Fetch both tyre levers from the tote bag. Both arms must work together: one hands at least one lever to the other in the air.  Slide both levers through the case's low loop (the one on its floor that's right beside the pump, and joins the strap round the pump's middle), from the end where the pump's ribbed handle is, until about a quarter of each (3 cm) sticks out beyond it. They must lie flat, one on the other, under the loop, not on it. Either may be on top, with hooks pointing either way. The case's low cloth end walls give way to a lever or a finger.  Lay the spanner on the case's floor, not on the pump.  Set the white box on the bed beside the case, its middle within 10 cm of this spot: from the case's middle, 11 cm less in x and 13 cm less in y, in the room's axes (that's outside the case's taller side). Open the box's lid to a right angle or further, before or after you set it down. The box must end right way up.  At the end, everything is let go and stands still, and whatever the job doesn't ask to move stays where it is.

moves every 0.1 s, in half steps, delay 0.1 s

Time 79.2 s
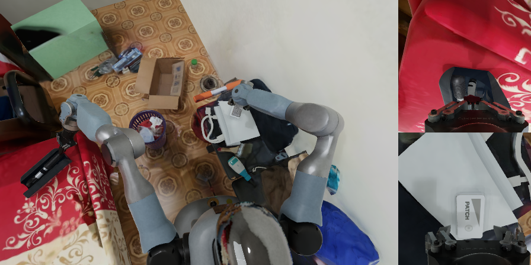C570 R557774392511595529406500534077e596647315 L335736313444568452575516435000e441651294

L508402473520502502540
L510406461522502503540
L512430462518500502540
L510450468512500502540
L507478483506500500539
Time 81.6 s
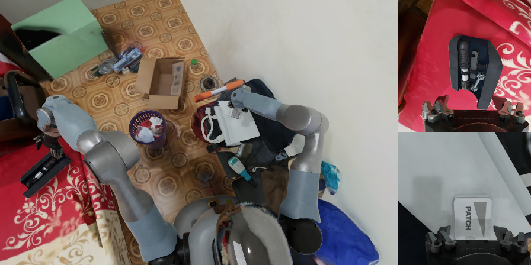C570 R559791397510595529406500534071e592660320 L337716305442574465573528438078e446624280

R502500501500500500479
R500500500500500500488
R500500500500500500488
R500500500500500500488
R498480499 L521498507506504495500
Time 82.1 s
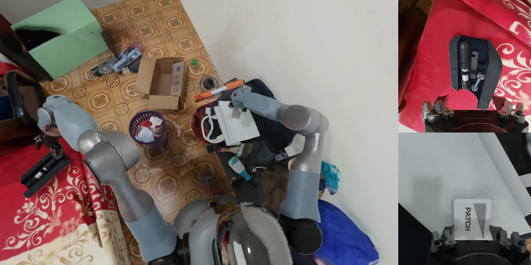C570 R559791397510595529406500534063e592659320 L337716305442573465573528438078e447623279

R496460499 L544494514511508491500
R486444498501502503490 L562490522517510486500
R475440494 L571490527519512485500
R469440490500502506490 L574490525519512485500e506442428
R478462495 L548494513511508491500e492462445
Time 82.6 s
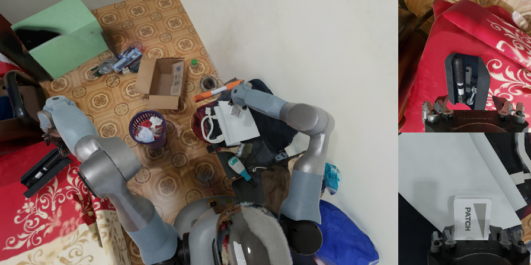C570 R556779396509595528406498535063e593653318 L351714310447583480570529435078e449614270

R470466488498504506490 L548498515512508489500
R453464477497506510490 L559498519515510486500
R437450480500504515490 L572490525519512485500
R460468487500502508490 L546494514513508492500e490476446
R464470487500504508490 L548496515511508491500e483480442
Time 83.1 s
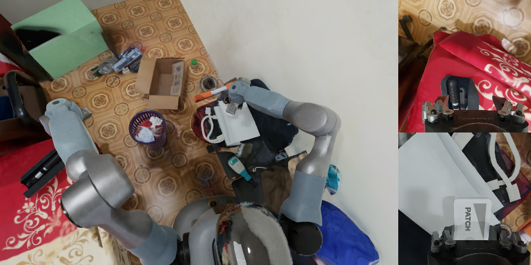C570 R546770392502596527408491539063e594647315 L365712315455589496568531434078e449605255

R452462481499506510490 L560496521517510486500
R438448478498506512490 L571490527519512485500
R460466487500502508490 L548494515514508490500
R461468485500502508490 L548496513511508491500
R452462481498506512490 L559494519516510488500
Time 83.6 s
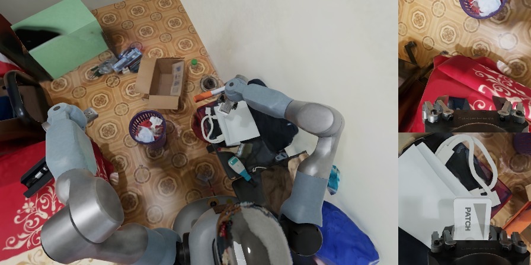C570 R537762388496597525411485543063e595643314 L377711319464593509566533433078e447601243

R440448479498506514490 L572492525519512485500e475492431
R460464487500504508490 L548496513512508489500e472498449
R462466488500504508490 L550496516512510489500
R452462481499504510490 L560492521516510488500
R440450479500504513490 L571490522519512485500
